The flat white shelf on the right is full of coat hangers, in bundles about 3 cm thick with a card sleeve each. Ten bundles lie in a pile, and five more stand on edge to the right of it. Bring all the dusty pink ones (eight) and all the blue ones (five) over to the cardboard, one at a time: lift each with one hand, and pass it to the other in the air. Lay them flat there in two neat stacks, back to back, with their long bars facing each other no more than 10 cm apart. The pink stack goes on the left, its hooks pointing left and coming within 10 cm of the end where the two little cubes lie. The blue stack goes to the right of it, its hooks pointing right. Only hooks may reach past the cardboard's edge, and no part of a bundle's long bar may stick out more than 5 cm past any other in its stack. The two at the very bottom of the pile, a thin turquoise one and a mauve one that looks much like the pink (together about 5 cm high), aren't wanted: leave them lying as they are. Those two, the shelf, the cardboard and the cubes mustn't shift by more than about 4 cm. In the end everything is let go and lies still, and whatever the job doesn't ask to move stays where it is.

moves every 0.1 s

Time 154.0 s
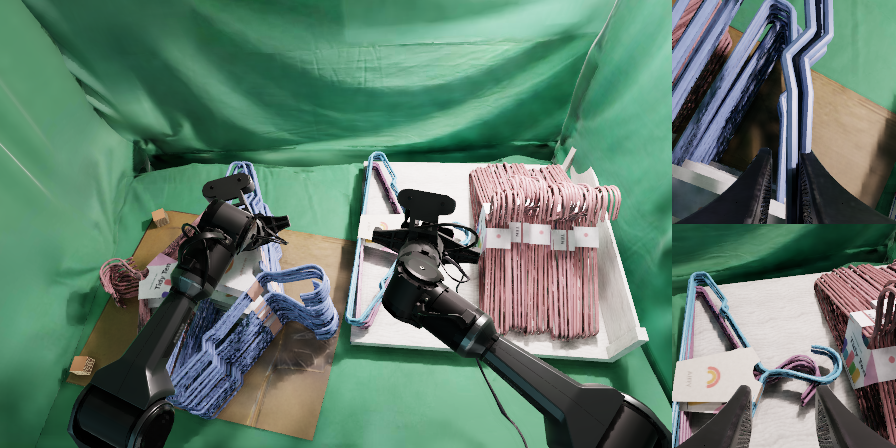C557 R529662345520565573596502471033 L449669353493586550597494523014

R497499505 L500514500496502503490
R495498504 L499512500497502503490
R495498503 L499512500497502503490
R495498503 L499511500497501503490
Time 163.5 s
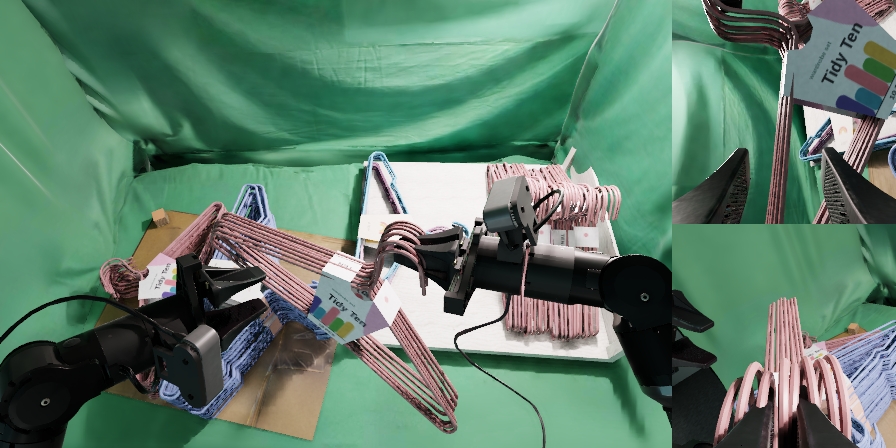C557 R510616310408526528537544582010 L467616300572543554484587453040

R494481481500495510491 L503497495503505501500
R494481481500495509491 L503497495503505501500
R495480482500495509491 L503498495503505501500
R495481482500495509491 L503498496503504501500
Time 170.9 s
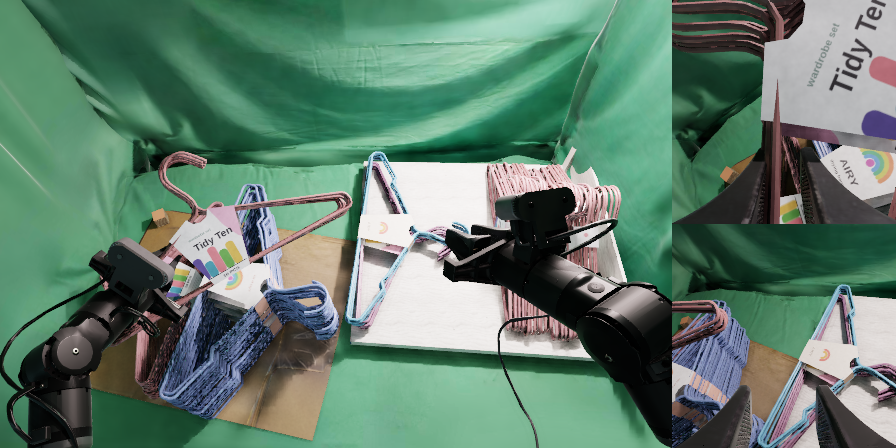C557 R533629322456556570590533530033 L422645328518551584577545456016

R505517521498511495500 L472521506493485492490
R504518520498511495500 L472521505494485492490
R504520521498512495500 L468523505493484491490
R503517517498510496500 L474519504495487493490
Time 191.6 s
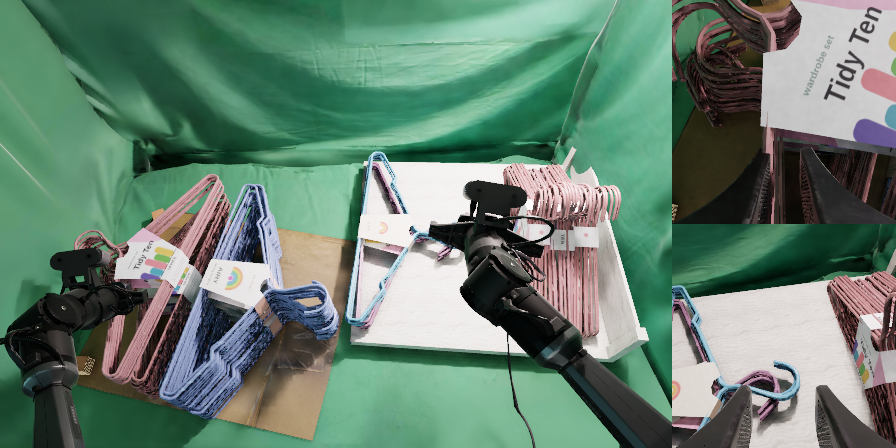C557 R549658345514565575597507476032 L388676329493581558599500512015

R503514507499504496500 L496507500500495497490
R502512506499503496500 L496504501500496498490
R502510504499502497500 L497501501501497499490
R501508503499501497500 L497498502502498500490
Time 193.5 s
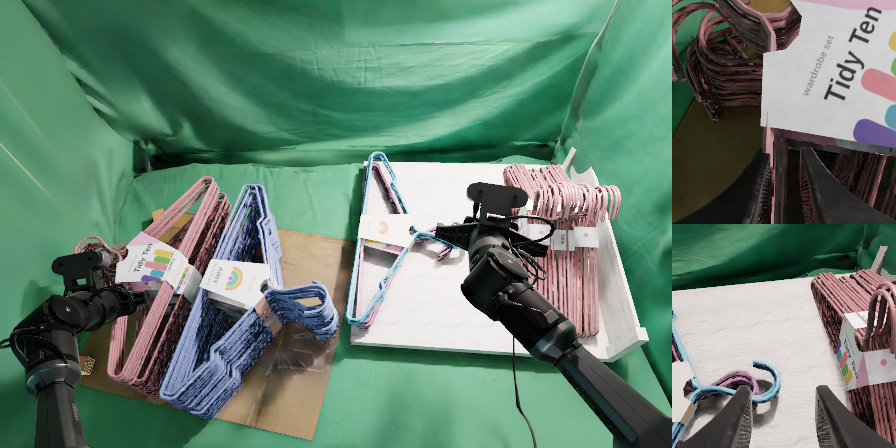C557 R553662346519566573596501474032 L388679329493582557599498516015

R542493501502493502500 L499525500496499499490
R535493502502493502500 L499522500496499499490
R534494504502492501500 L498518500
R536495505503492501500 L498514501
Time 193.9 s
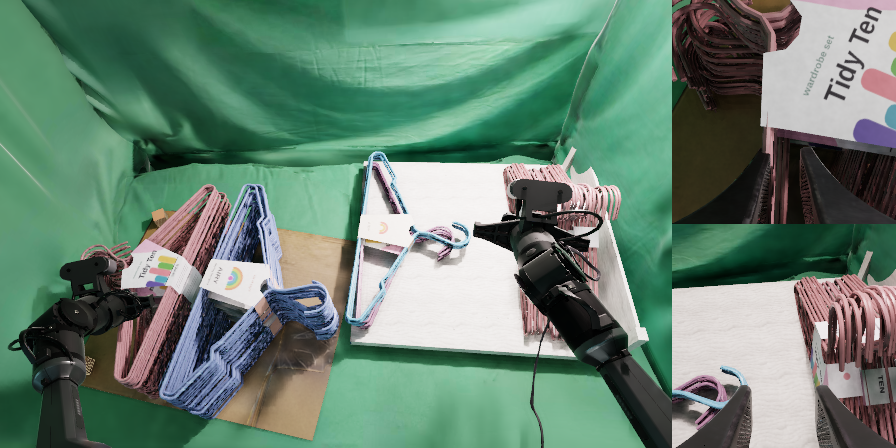C557 R567662347515567573598502479032 L387685329493583555598497518015

R530495505503493501500 L499511500
R529495508503493502500 L499509500
R531497511504493502500 L500507500
R524496509504494501500 L500505500
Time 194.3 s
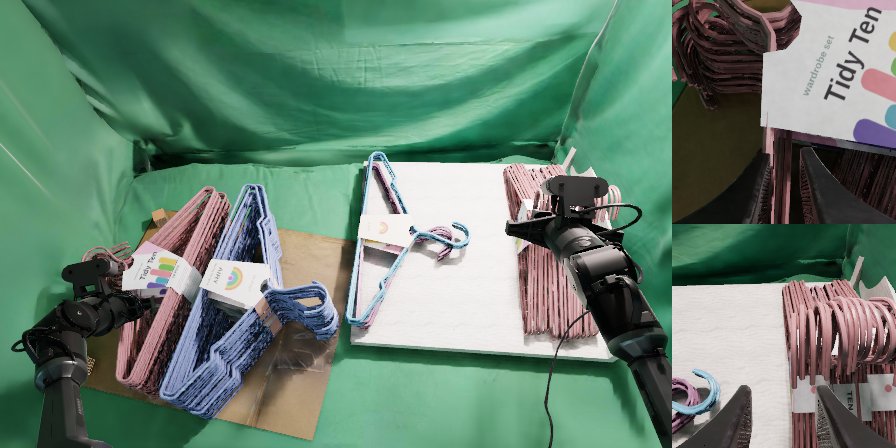C557 R580663349509567574599503486032 L387687329492583555598497518015

R522500514504495501500 L500505500
R523505519503497501500 L500505500
R522510526503498501500 L500505500498501500526
R517511529504499501500 L500504500499501500526
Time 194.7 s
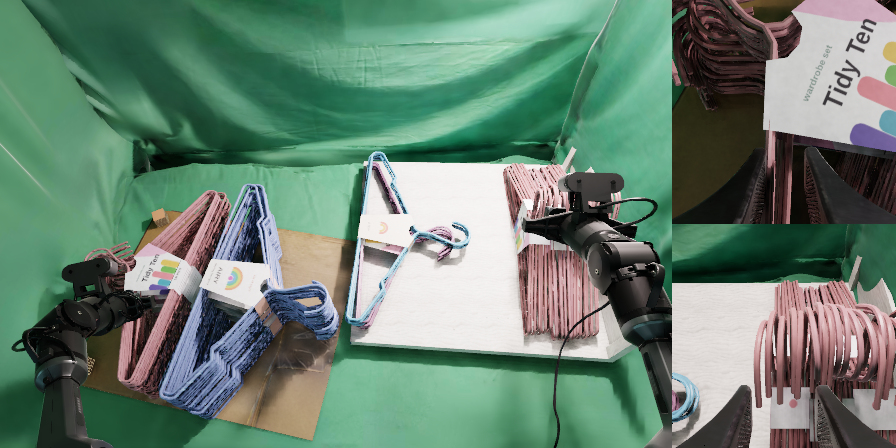C557 R587668354505568573599504490032 L386687329492583556598497519029

R510509530505500501500 L501503500499501500520
R507508530505500501500 L503506497497502499500
R505506528505500501500 L504502493496502499500
R505505526505501501500 L505496490496502499500
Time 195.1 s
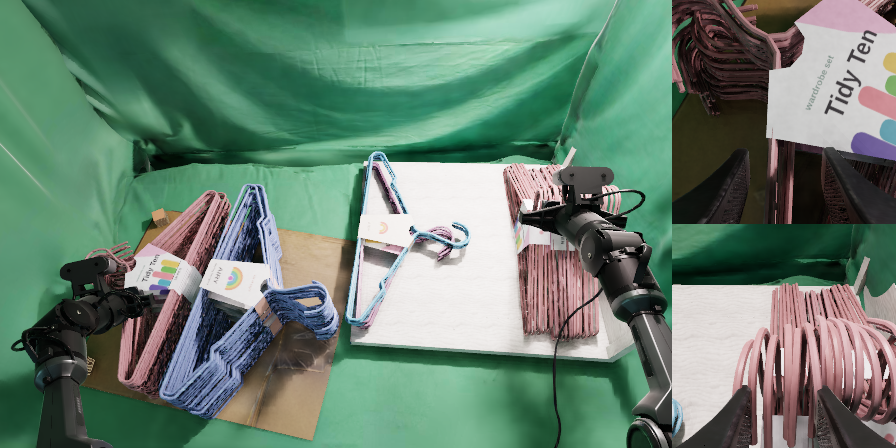C557 R589674361504568573600503491032 L386686330491582556598497519040

R504503523505501501500 L505484487496502499500
R504502521505501501500 L504473485497502500500
R503497515505501501500 L503471488499506504500
R503493510504501500500 L502474491500510508500
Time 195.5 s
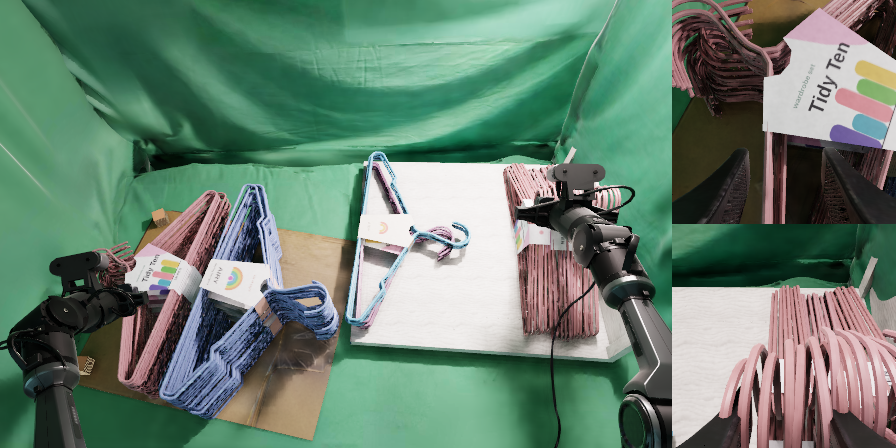C557 R590678367504568573600504491032 L388677328492582557599499515040

R503490506504501500500 L507476494502515511500
R503489505504501501500 L514474495503518512500
R503491504504501501468 L522473495505520511500
R502491504504501501468 L528472495505520511500
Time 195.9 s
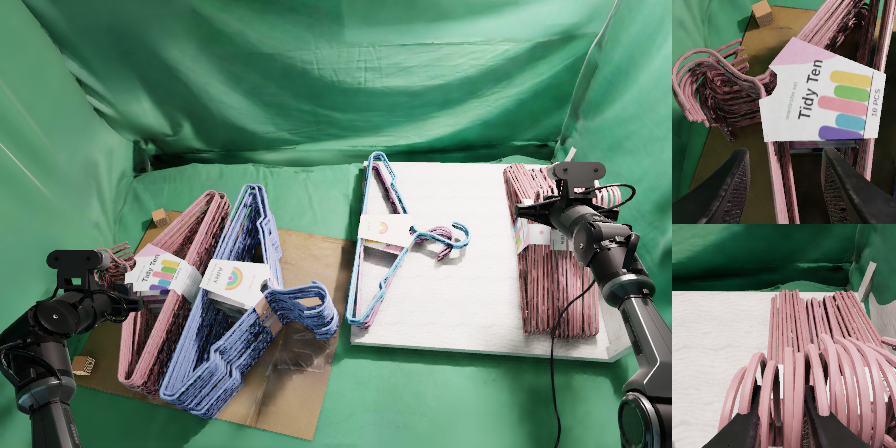C557 R590677367504567574600503491013 L391667326492577564599513497040

R502493503503501501483 L535473496506522510500
R502493503503501501492 L538474495506522510500
R501485503503501500492 L540475494506522509500
R500476503504501500492 L541476493506522509500
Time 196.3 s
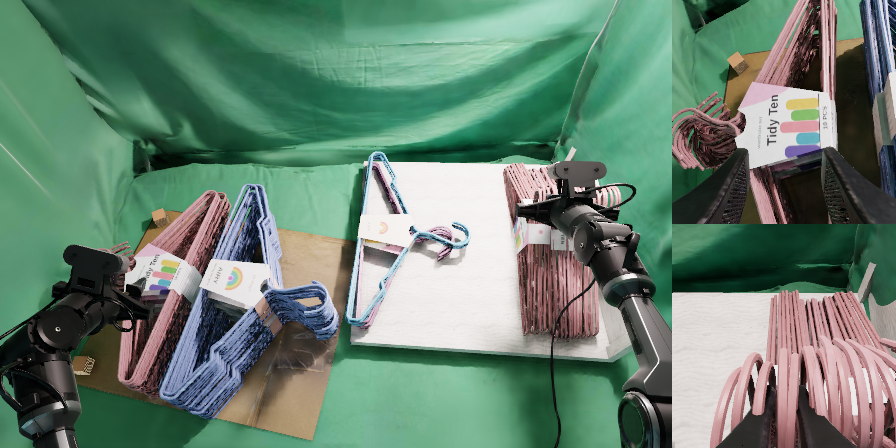C557 R590677368504567574599504490009 L402658325499570572594526476040

R496464502504500500492 L541476491506522509500
R492453501504500499492 L541477490506522509500
R490442499507498500492 L539479490505521508500
R488435498510496502492 L537481490505520508500
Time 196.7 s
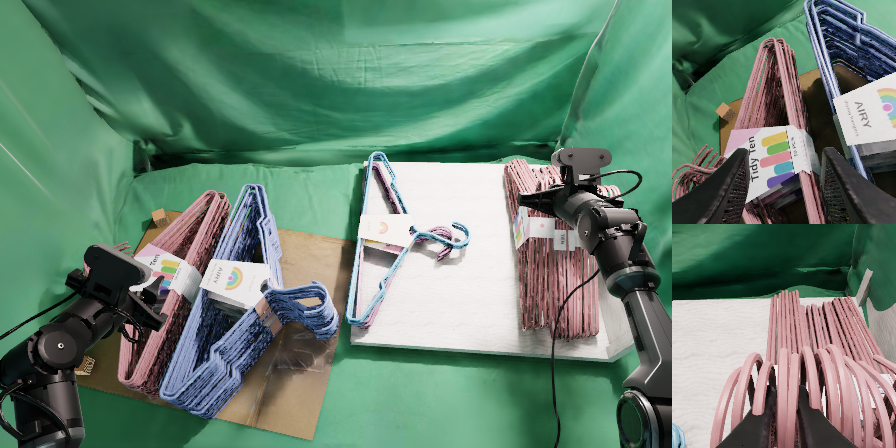C557 R589670368504569573599506489009 L414649323509563577583538459040

R489440497510495502492 L529486491504516506500
R482442491510493504492 L526488491504514505500
R476443486510491505492 L525489492503514505500
R471443482510489506492 L527488491503515505500
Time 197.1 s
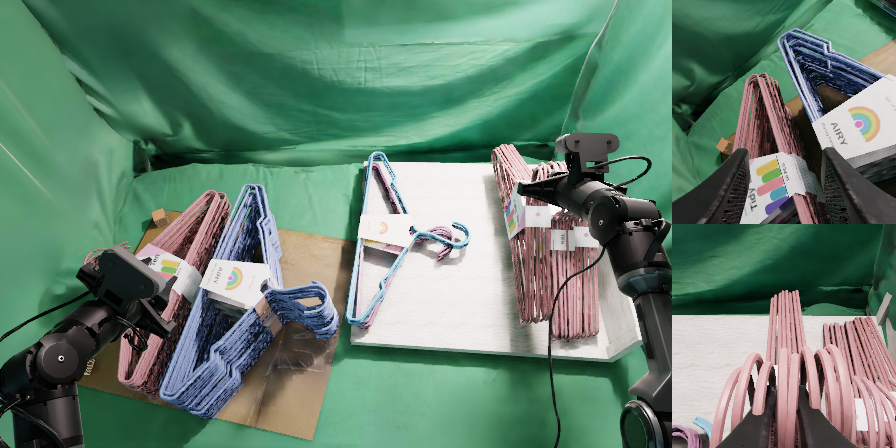C557 R583660367494566575599512497009 L421644321517559579573546450040

R478452486509492504492 L520492493502511504500
R475455483509491505492 L519492492502511504500
R471456479508490505492 L520492491503512505500
R464455475508488506492 L524489490504514505500
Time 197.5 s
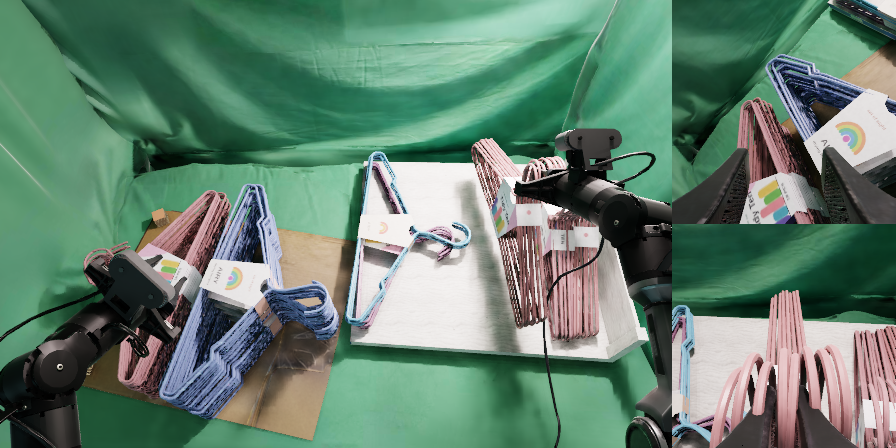C557 R578654364485564576599516505009 L426641319522557579566552445040

R471460479507491505492 L519493492502511504500
R470461478508490506492 L519493492502511504500
R468461476508489506492 L520492491503512505500
R463459471508487507492 L523490489504514506500
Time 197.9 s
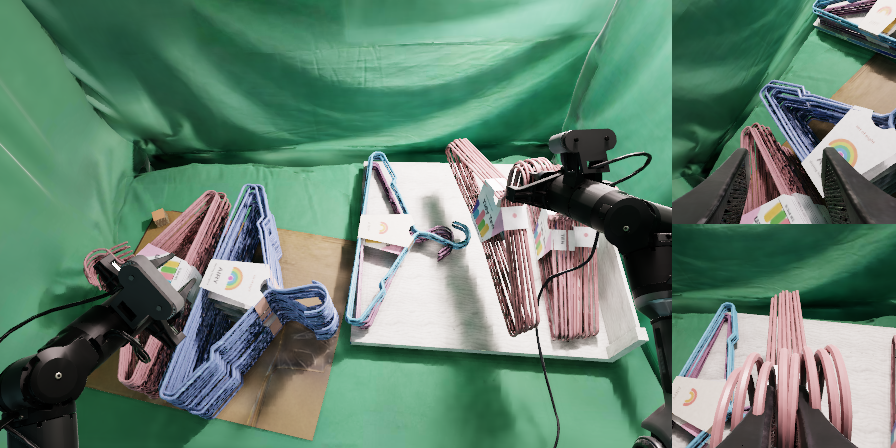C557 R567647358472561574596522518009 L432636317530553579554559440040

R470465476507491506492 L517493491502511504500
R470467474506490507492 L517493491502511504500
R468468472506489507492 L519493491503512504500
R464466468506487508492 L522491489504514505500
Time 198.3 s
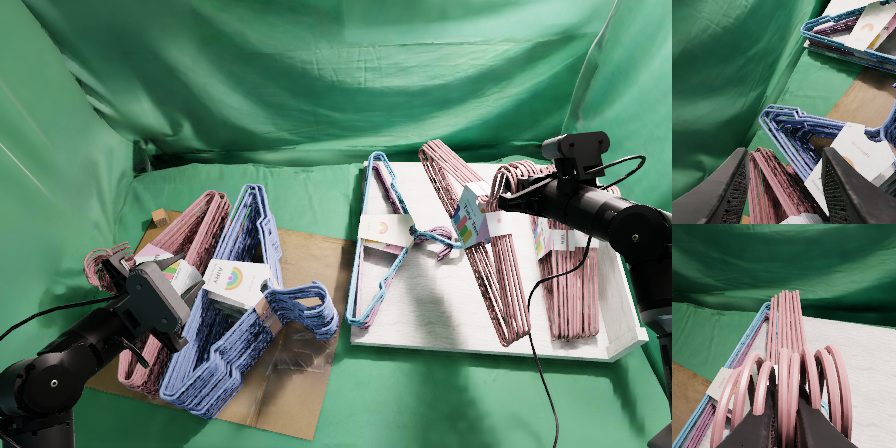C557 R560642353462558572593526527009 L437633315536551578546564438040

R470469473506490507492 L517494491502511504500
R470468472506490508492 L517494490502511504500
R469468470506489509492 L519493490503512505500
R465466466506487510492 L522492488504514506500
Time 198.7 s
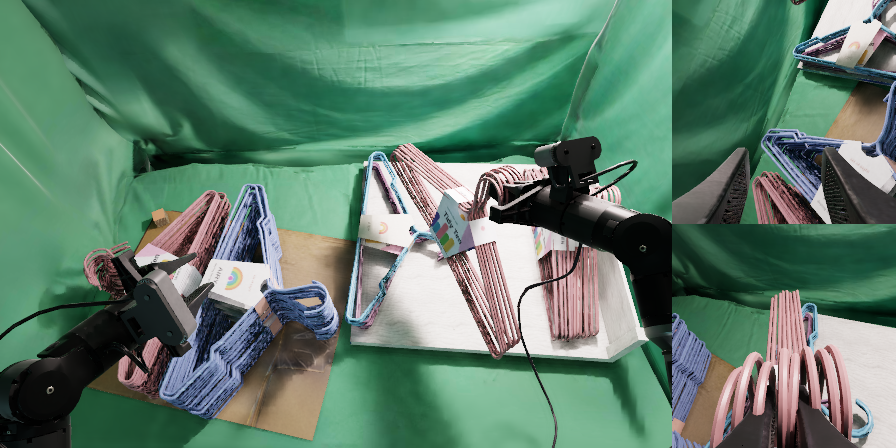C557 R550637346450553568586532539009 L443629313544548576534570437040

R471470471506490508492 L516495491503511504500
R470469470506489509492 L515496490503511505500
R469469467506488509492 L517495489503512505500
R466467463506486510492 L520492488504514506500
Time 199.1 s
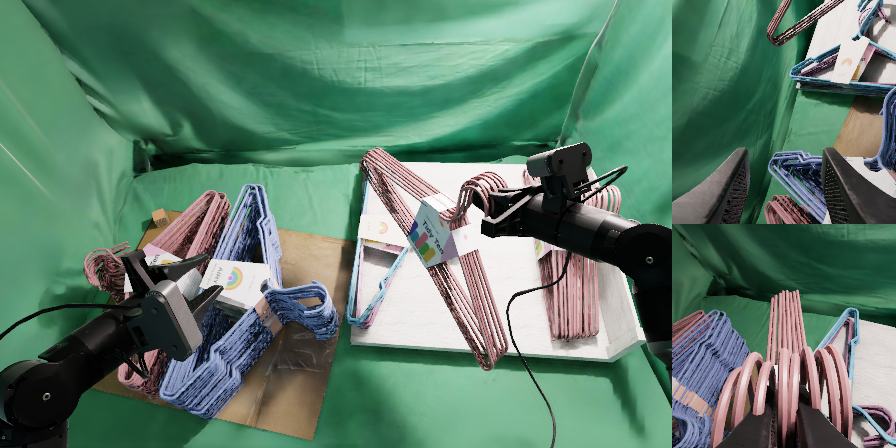C557 R542632339439548563579536549009 L447626310550545574523575438040

R472470469505489509492 L516495490502510504500
R472470467505489510492 L516496490502511504500
R470469465505488510492 L517496490503512505500
R467467461505486511492 L518495489504514506500
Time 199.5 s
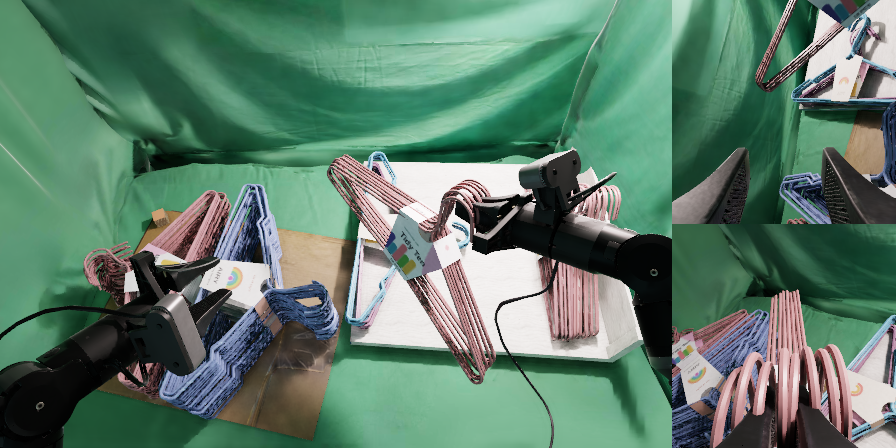C557 R533628332429542557571539559009 L452622307557543570512580442040

R464466457505484512492 L521494487504515506500
R465466455504483513492 L522494486505516506500
R466467456504483513492 L521496487504515506500
R468468455504483512492 L520497489504515507500
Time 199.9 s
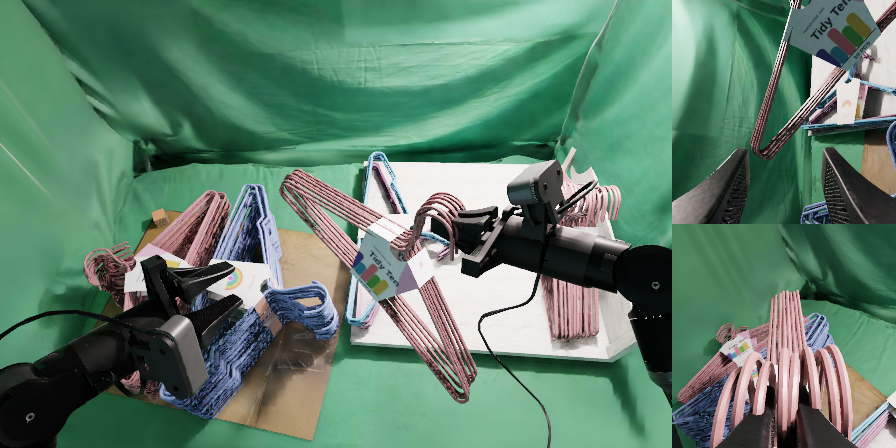C557 R524623324419535547558543569009 L457618303564540566501585448040

R469469456504483512492 L520497489504515507500
R472470457504484512492 L518498490503514507500
R480474466503488510492 L513502493501511505500
R484476469502490510492 L511503495501509504500
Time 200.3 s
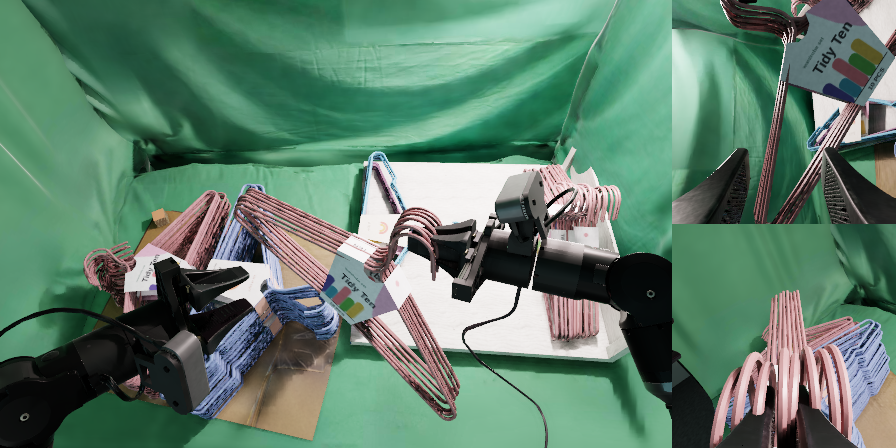C557 R515618315410528535544545578009 L462614299570539559489588454040

R486477471502491509492 L511503495501509504500
R487477472502491509492 L511502495501508504500
R489477473502492508492 L510503496500507504500
R491478474502493508492 L508504497499506503500
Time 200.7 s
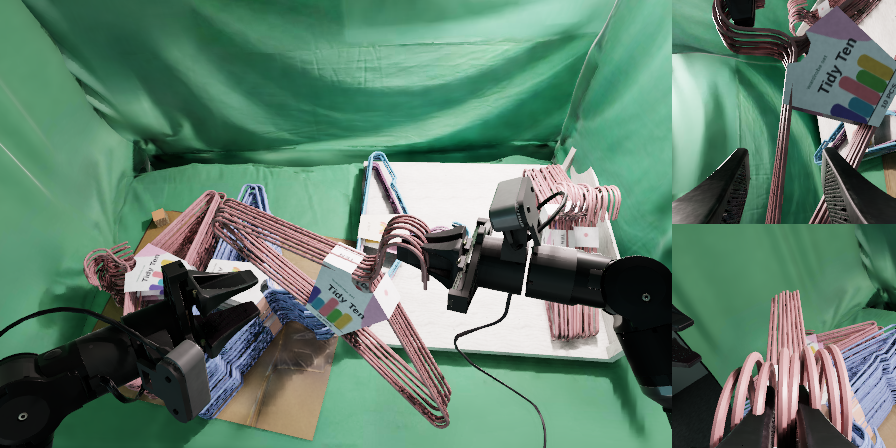C557 R511616311407524529537545581009 L465613297574538555484590459040

R492479476501493508492 L506506498499505504500
R493480477501493507492 L506506499499505504500
R493480477501494507492 L506505498499505503500
R493480477501494507492 L506505498499504503500
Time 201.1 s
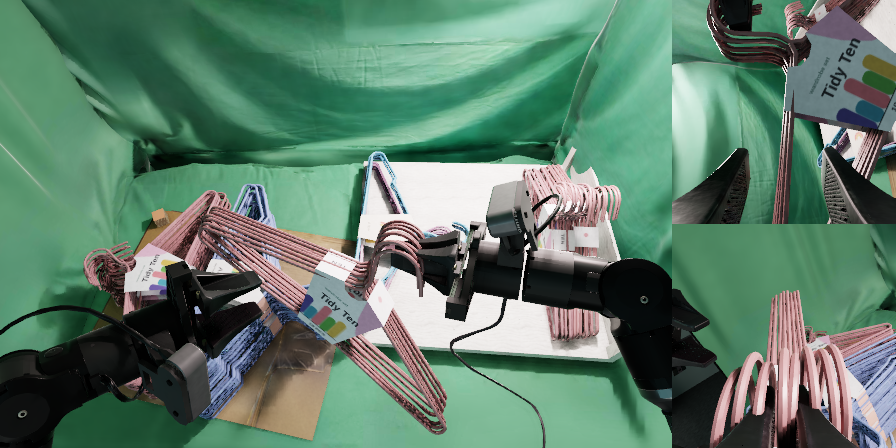C557 R509615308406522525532545583009 L466612297576539553481590462040

R494480479501494507492 L506506498498504503500
R496481482501495507492 L505506500498503502500
R498482484501496506492 L502507502498502503500
R498483484501497506492 L502508502497501503500
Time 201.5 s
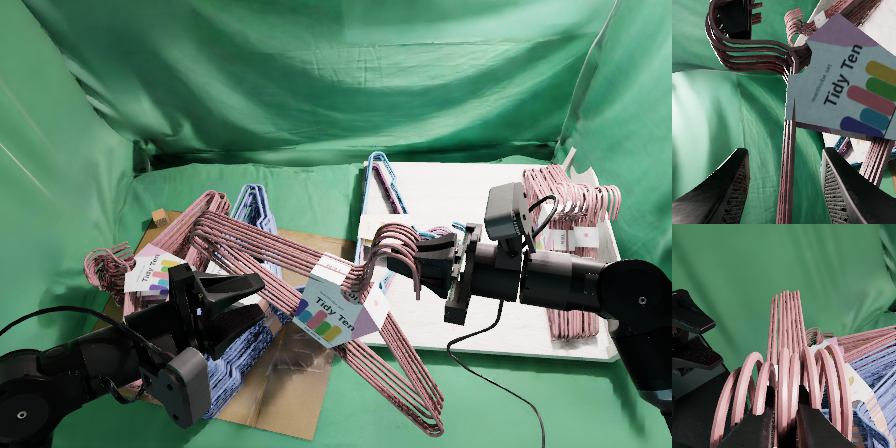C557 R508614307405520523530545584009 L467612296577538552480591463040

R499483485501497506492 L502508502497501502500
R499484485500497505492 L502508502497501502500
R499486487500498505492 L501507502497501502500
R499490491500498503492 L500506501
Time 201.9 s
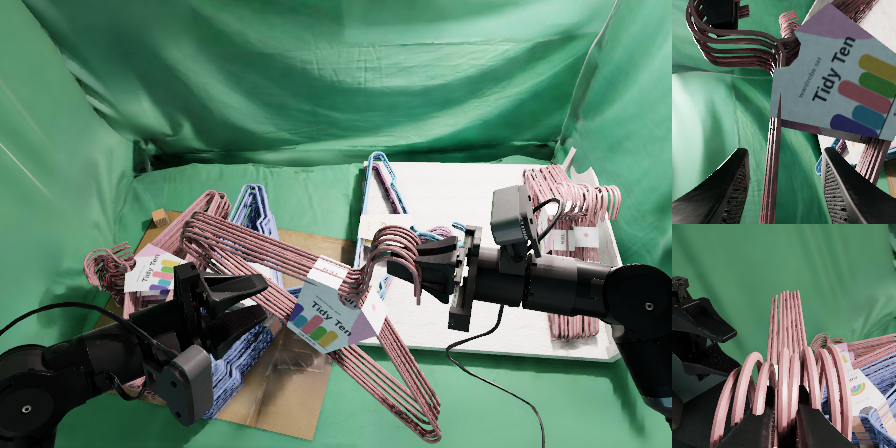C557 R507611304404517521527546585009 L468613296577541550478589461040

R500494495 L500503501
R500497499
hold
hold
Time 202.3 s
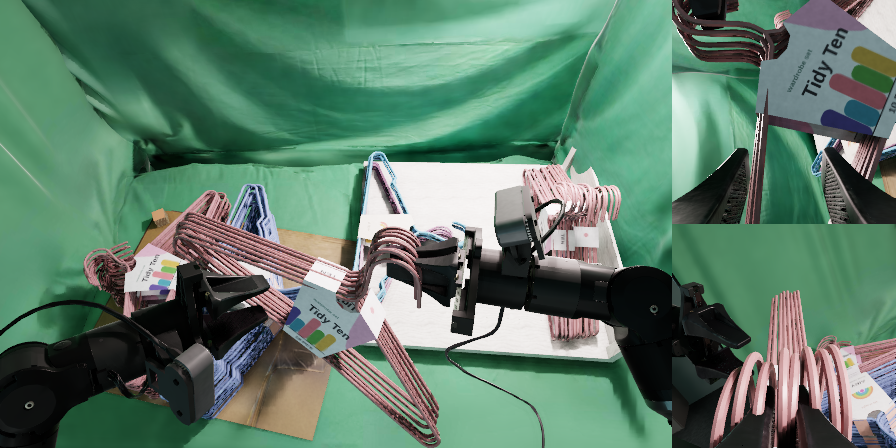C557 R507610303403515520525547585009 L468614296576542549477589461040

hold
R501501502
hold
L502500508
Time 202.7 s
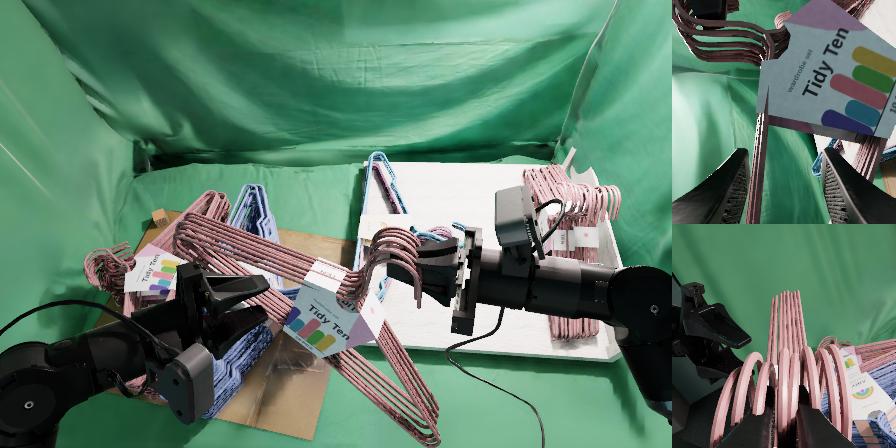C557 R507609303403515520525547585009 L468614297577541549477589461040

L504501516502501500500
L509502524
L513502528503501501500
L516501525503500500500
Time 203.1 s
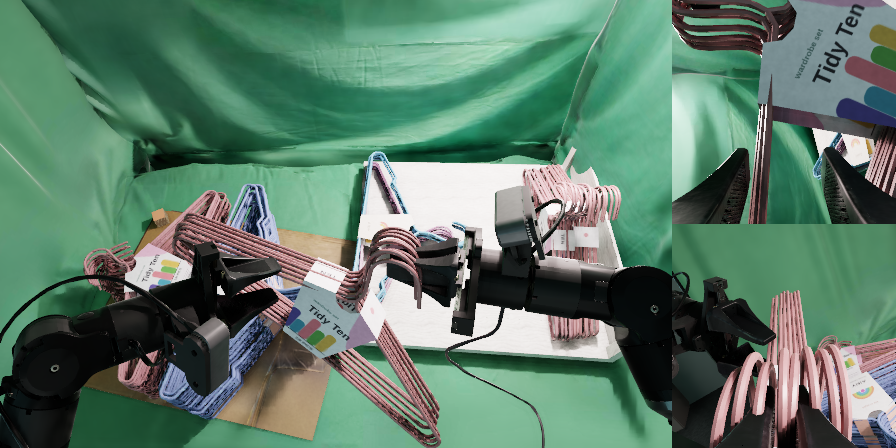C557 R507609303403515520525547585009 L471616304577543547475589461040

L518501520503500500500
L514501513503499500500
L510499508503499499500
L506498504
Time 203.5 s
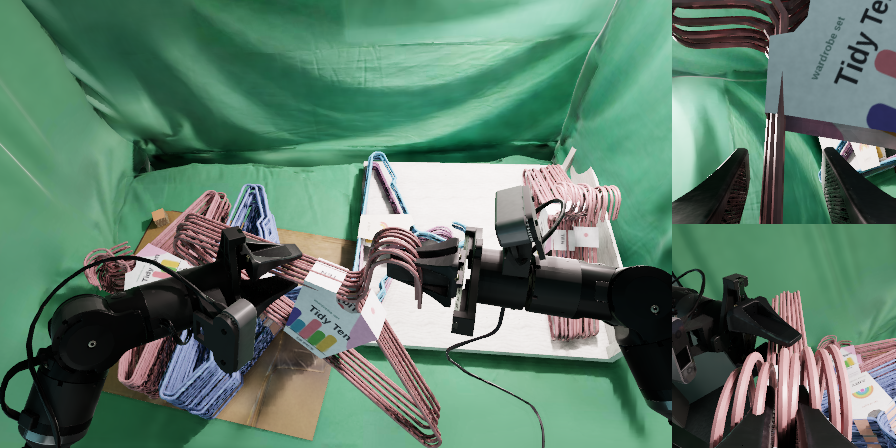C557 R507610303403516520525546585009 L476617308577542548474589463040

L503499502
L502501502
L501502501
L501502501
